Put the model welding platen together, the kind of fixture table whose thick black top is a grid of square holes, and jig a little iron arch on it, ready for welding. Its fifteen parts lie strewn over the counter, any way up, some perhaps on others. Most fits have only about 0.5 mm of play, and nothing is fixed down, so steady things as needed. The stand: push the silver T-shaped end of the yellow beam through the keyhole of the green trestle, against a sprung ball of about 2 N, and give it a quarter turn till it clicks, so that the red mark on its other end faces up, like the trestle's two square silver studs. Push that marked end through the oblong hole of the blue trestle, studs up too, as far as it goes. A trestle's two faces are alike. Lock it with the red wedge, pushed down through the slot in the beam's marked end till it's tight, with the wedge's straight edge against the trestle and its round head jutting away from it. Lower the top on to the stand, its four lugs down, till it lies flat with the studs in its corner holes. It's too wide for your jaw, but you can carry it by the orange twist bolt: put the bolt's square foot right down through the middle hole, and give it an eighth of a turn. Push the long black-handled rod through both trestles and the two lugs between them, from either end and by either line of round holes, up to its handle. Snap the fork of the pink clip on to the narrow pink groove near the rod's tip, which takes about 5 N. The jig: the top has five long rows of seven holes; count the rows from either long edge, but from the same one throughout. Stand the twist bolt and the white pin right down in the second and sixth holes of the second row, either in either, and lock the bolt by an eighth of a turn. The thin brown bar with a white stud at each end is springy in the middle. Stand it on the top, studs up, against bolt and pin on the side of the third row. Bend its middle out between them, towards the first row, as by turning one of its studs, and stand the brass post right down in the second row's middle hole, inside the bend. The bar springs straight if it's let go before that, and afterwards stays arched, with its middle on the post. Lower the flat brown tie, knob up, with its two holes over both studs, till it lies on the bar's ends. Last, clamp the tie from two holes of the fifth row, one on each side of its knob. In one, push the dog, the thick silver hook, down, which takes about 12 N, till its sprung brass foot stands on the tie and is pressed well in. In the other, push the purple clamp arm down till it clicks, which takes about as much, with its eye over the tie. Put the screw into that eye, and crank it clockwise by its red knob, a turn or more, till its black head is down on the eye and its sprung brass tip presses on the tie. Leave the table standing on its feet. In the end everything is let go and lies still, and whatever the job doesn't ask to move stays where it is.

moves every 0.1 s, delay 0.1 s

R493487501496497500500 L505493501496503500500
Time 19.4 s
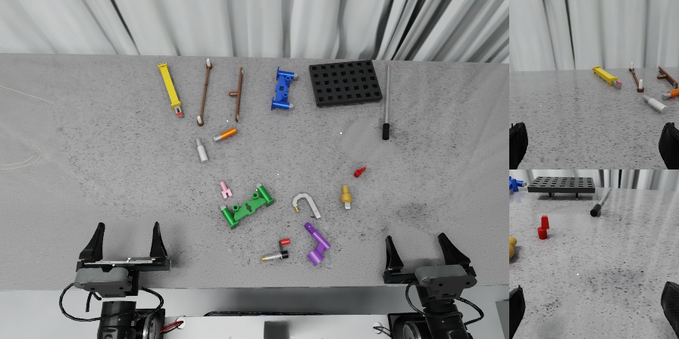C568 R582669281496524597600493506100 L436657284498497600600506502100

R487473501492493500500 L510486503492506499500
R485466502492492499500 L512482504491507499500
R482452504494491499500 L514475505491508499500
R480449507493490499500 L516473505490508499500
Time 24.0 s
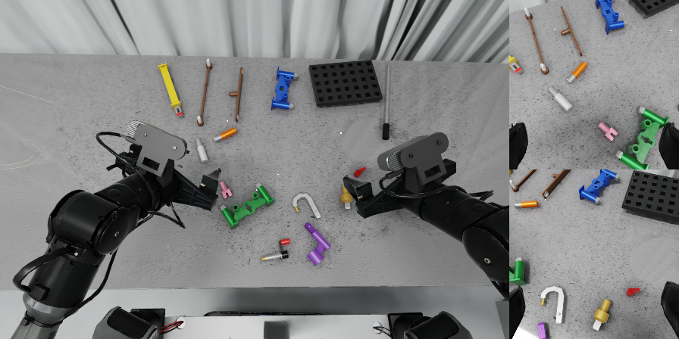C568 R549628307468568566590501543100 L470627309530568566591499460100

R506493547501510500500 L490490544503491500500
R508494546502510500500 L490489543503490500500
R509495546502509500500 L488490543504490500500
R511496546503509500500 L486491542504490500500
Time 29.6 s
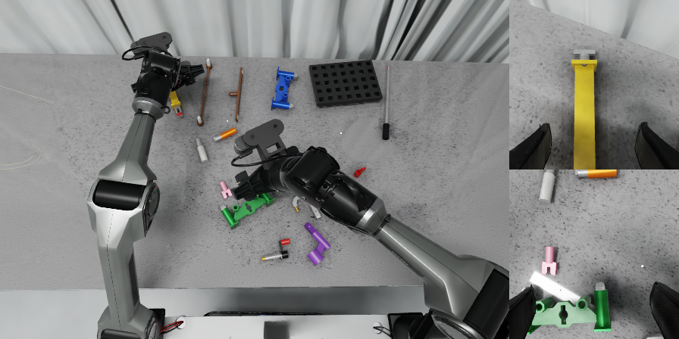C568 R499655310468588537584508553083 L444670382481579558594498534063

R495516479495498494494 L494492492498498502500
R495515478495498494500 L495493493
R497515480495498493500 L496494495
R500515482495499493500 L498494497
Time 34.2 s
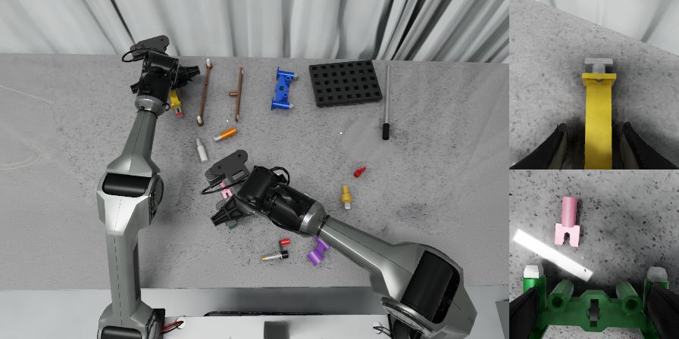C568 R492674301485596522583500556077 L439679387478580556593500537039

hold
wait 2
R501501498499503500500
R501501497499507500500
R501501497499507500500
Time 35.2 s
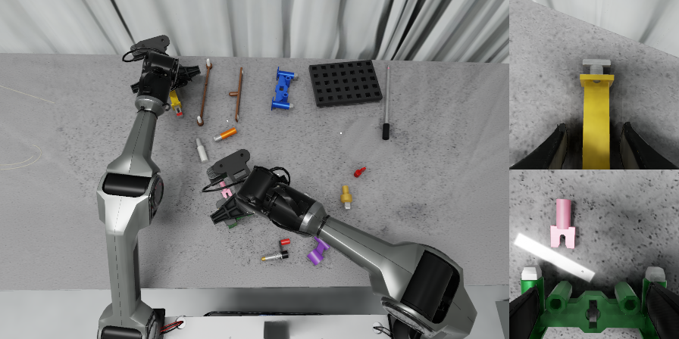C568 R493674302486596522586501552077 L439679387479580556593500536039

R501501497
R501501497
R501501498
R501501498
R501501498
R501501498
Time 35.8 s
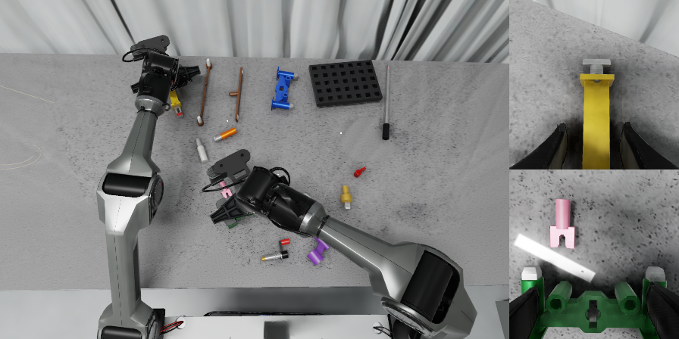C568 R493674302486596523586501551077 L439679387479580556593499536039

R501501498
R501501499
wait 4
R501501499500500499460 L500500500500500500462
R501501499500500499460 L500500500500500500462
R499498501500499501460 L500500500500500500477
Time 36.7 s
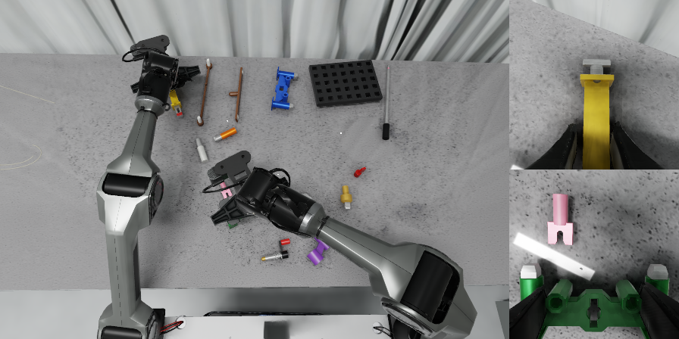C568 R493675301487597522587500550066 L439679387479580556593499537018

R499498501501499500460 L500500500500500500484
R499499501501499500460 L500500500500500500484
L500500500500500500484
R499489501503499504490 L501491498
R499479501504499507490 L501481496
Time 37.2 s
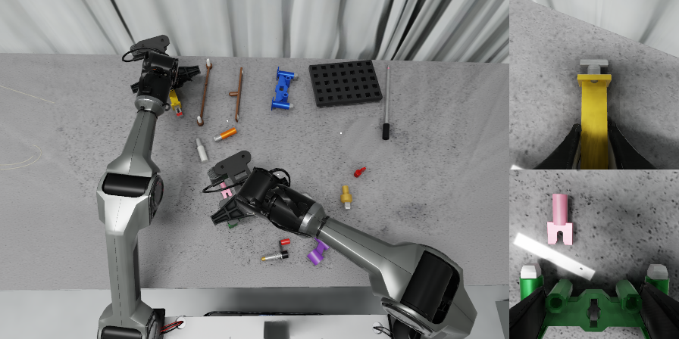C568 R493675301487597522586500550066 L439679387479580556593499536018

R504473510507501509490 L499472496502501503490
R507466520509504512490 L497465497504503505490
R512468533510508512490 L494467502507504507490
R518473542510511511490 L492473505508505510490
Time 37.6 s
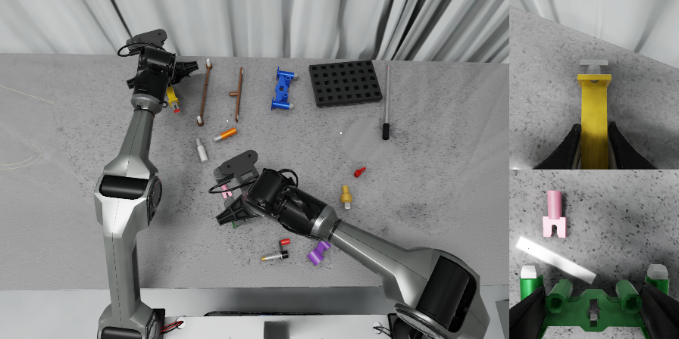C568 R497670303483595526587503548066 L438670386478578559594500535018

R520478545510513509490 L491479508509506511490
R523480545510514508490 L493482510509507511490
R524480544510514508490 L495481511510508512490
R525480544511513508490 L495480512510509512490
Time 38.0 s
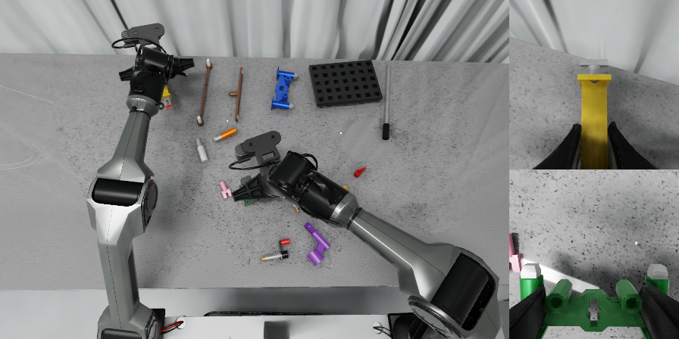C568 R506669314485593533593503536066 L436665388475570567596507529018

R517480535510510508490 L497483510508507509490
R518480534510510508490 L499483509508507509490
R521479535510510507490 L500482508508508510490
R527478540511512507490 L500480508509509511490
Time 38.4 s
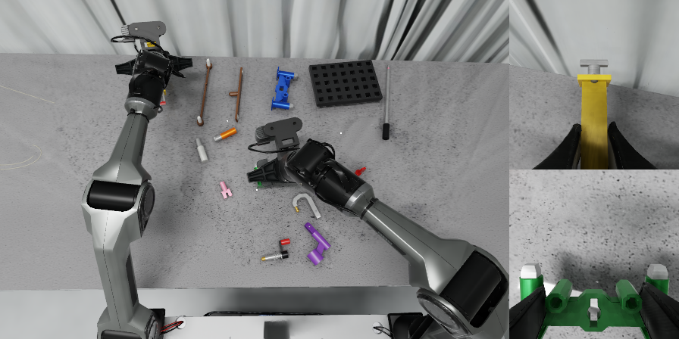C568 R514668322487591538597503526066 L435661390474563573597514522018

R520479534510509507490 L501482508508508509490
R522479532511510507490 L503482507508508509490
R524478533512510507490 L505482507508509509490
R530478537512512506490 L506481507509511511490
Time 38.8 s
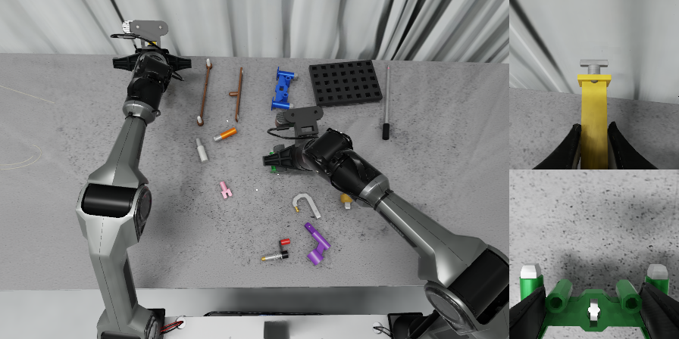C568 R523667329490590543599504515066 L435658391476556579597520515018

R522478532511509506490 L506483506508509509490
R524478530512509506490 L508483505508509508490
R527477530512509506490 L510483505508510509490
R534476534513511506490 L512482505508512509490
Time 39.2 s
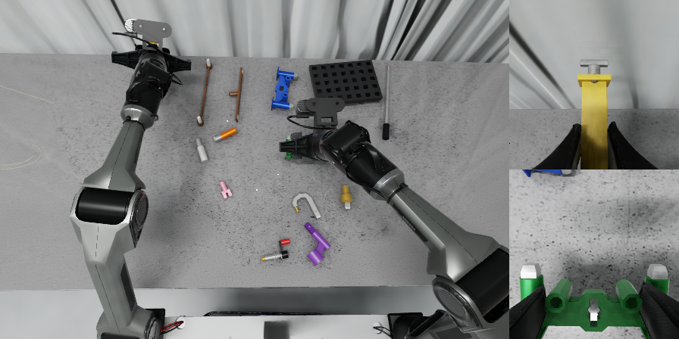C568 R533666335493588548600505505066 L437654392479549585596528508018

R525476529512509505490 L511484505507510507490
R526475528513508505490 L513485503507511508490
R529475528514509505490 L515485501507512508490
R533474530515510505490 L517485501507513509490
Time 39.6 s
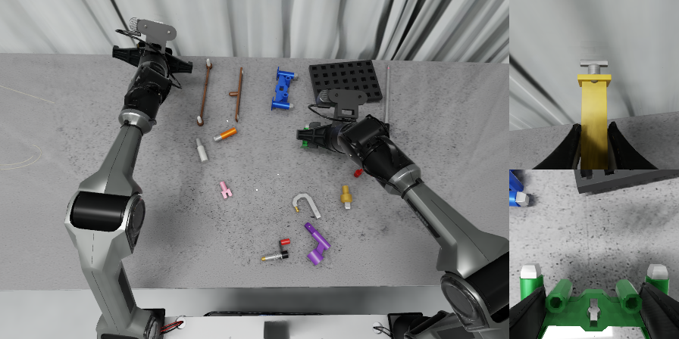C568 R543665340498585552600506495066 L439651392485542589594535499018

R529469529520509507490 L522484499508515510490
R522464527524507508490 L526483497509518511490
R507458522528502510490 L532485493510521511490
R495453517530498512490 L536487491509522511490
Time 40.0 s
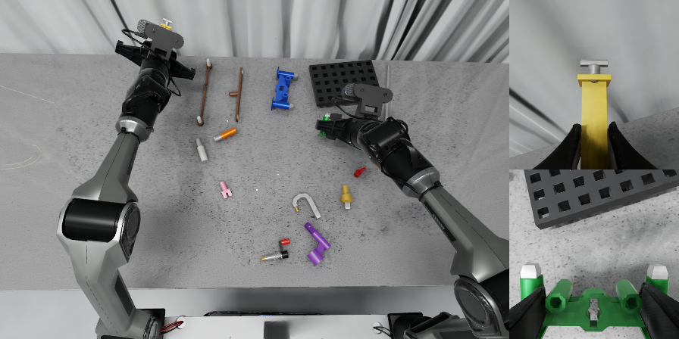C568 R553662344501577563598511486066 L445648389497535594588546486018

R484451510530493514490 L539490487508523510490
R477451505529490516490 L540492484508523509490
R470453497527486517490 L542495480507523508490
R465455491525484518490 L542498478506523507490
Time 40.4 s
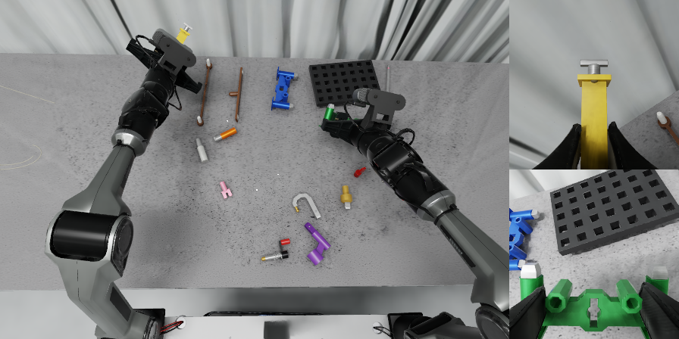C568 R550654344490560579597524495066 L456646383517528594576558469018

R461458483522482519490 L542501475505523506490
R459461478519480519490 L542504473504523504490
R466465483515484515490 L531503481502516501490
R466468480513483515490 L529505480501515500490
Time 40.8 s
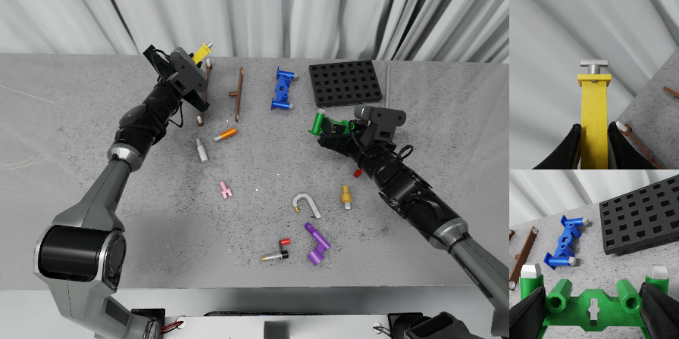C568 R542650337470546584592536513066 L467646374538526589560566455018

R466470475511482516490 L529507476501515500490
R467473476510483515490 L526508479500513499490
R466475472508482515490 L526509477499513499490
R466477468506481516490 L526510474499514499490
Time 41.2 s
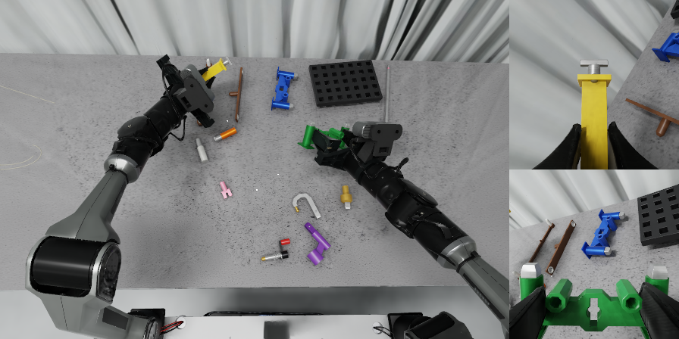C568 R536647329456538581586543527066 L474647365551526582549570447018

R469479469504482516490 L525510475499513498490
R469481465503481515490 L526511473498514497490
R470482463502481515490 L525512471498514497490
R472484463501482515490 L524512471497513497490
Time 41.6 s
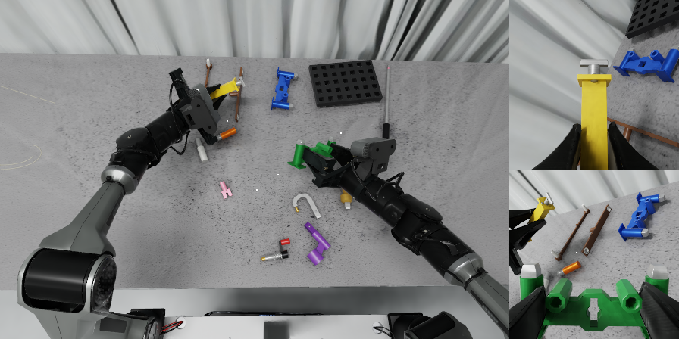C568 R529647318440532573576551540066 L481649354564528571536571440018

R474485463499483514490 L523513470497513496490
R476486464498484514490 L522513469496513496490
R478487465498484514490 L522513469496513496490
R481487473498487512490 L520513468495513495490
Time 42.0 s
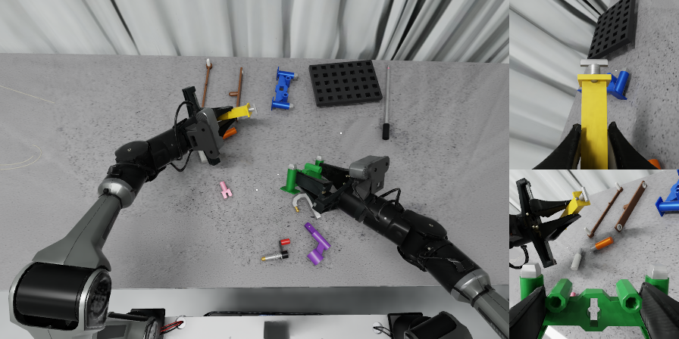C568 R524647307428529563566557549066 L487652341576530558522572434018

R484486481498490511490 L519513467494512495490
R486486487498492510490 L519514466494512494490
R488486492499494509490 L513511481494507494490
R490485495499496509490 L513510480494507494490
